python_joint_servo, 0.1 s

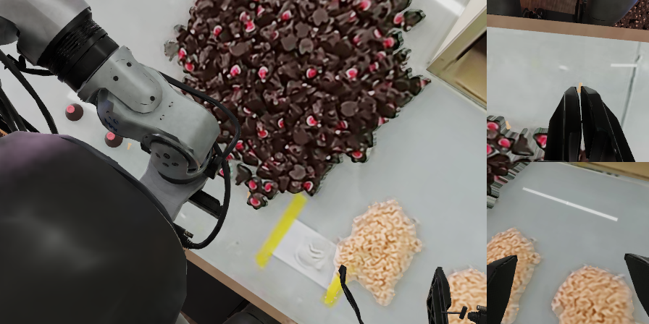R joints -7 -20 -40 -29 -15 52 81, 242 -265 86, 72 35 -60, 40 -91 -5, 82. L joints -87 51 -96 -33 4 7 -70, 129 54 29, -26 -2 -97, -13 99 1, 3. Camera 120 -48 693, 13 10 -99, 60 -80 0
right.servo_j([-0.129, -0.355, -0.699, -0.513, -0.268, 0.908, 1.407])
right.gripper.move(0.082)
left.servo_j([-1.522, 0.891, -1.680, -0.571, 0.065, 0.125, -1.221])
left.gripper.move(0.003)

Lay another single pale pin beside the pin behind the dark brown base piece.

left.servo_j([-1.531, 0.893, -1.667, -0.580, 0.049, 0.132, -1.231])
left.gripper.move(0.000)
